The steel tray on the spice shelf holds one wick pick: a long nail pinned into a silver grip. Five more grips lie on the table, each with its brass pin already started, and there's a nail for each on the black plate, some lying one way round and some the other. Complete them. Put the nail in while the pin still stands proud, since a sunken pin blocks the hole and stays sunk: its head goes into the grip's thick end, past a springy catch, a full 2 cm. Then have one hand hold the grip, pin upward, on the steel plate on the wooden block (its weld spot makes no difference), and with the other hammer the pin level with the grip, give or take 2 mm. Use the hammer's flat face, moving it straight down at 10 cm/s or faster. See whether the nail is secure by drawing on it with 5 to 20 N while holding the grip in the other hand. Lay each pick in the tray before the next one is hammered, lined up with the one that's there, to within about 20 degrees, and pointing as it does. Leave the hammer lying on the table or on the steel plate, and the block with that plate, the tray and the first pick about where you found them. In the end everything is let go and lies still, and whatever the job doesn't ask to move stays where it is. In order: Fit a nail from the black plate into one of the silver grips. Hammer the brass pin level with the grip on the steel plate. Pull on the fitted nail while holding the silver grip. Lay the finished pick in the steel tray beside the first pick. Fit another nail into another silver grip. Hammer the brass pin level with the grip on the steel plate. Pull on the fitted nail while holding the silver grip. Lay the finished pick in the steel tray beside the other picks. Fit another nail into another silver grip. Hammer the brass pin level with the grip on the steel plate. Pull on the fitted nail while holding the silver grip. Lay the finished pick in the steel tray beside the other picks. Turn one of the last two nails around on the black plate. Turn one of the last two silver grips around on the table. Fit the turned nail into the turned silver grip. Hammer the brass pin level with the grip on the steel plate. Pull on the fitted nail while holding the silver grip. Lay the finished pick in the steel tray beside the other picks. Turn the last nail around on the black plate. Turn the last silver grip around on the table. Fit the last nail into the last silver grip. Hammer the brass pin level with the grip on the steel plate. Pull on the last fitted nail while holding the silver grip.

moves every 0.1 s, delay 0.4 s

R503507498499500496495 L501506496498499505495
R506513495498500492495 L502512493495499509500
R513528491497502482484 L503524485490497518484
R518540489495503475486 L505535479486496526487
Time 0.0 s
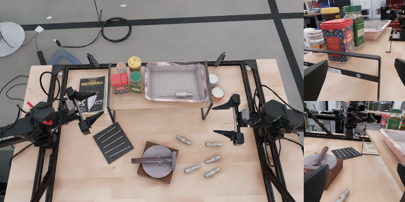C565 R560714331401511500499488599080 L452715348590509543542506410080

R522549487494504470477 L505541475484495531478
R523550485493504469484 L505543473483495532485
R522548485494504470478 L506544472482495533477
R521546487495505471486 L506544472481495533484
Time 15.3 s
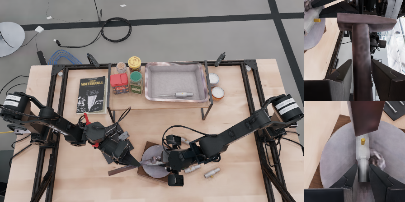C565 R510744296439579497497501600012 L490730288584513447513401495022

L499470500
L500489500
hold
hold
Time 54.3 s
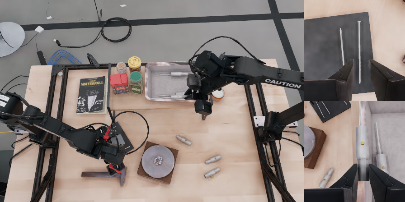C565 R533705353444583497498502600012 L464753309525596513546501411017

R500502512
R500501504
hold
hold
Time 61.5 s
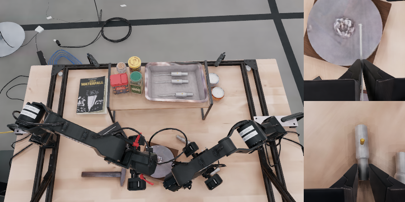C565 R563757299551579534555501417011 L494736292530596500503499400002

R480484497495457505490
R477485497495453503490
R477485496495453502490
R477485497495454501490
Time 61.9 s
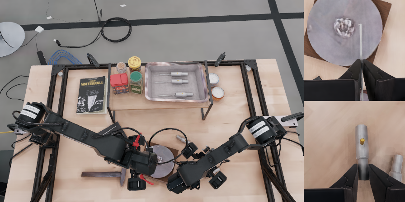C565 R560751298536586537572500430011 L494736292530596500503499400002

R478486496495454500490
R477486496498454500490
R476487496502453501490
R476487497506453503490
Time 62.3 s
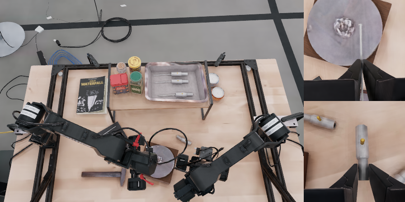C565 R551745298506590542599499487011 L494736292530596500503499400002

R476488496507454505490
R475490496507453507490
R474491495506453508490
R475492497504455508490
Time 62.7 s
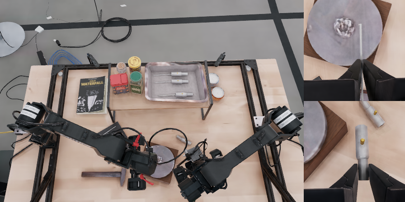C565 R541740297481591536587499550011 L494736292530596500503499400002

R476493496503456508490
R482494496502467507490
R488496497501477505490
R495497499500490502490
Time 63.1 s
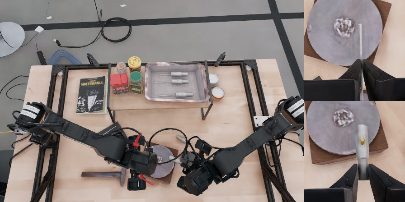C565 R530736295453586520538499592011 L494736292530596500503499400002

R498499500500497501490
R500499499
hold
hold
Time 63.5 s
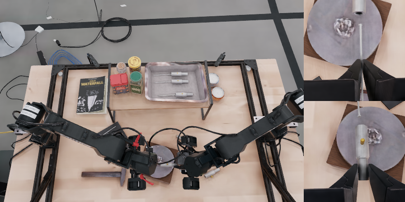C565 R523735293443582498497500600011 L494736292530596500503499400002

hold
L500500499501500502499
L501502499501500504499
L505500499
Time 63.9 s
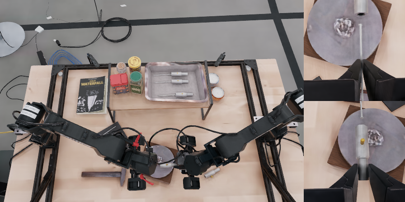C565 R523735293442582498496500600011 L494736292530596500503499400002

L508500499
L509500500
L509499500
L509500500
L509500500
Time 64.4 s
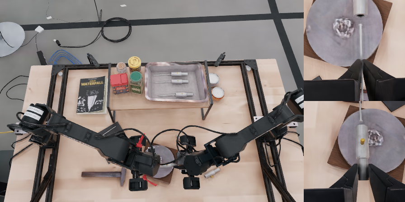C565 R523734293442582498496500600011 L495737292527596501503500400002

L509500500
L509500500
L508500500
L508500500
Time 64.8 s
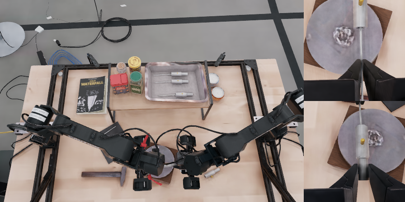C565 R523734293442582498496500600011 L499737292527596501503500400002

L505500500
hold
hold
hold
